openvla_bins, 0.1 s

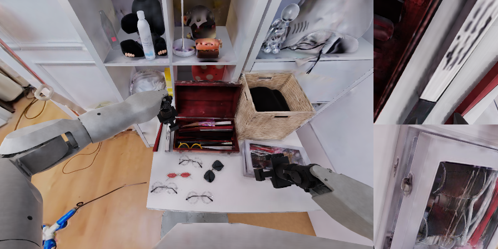R 363 194 619, 2 22 98, -14 -97 22, 80. L -103 -13 823, 1 49 87, -89 40 -21, 23. Base. Head 0 58. Camera 804, 0 -53 -85

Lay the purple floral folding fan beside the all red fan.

128 128 128 128 128 128 225 133 126 128 129 120 116 63 128 128 128 128 128
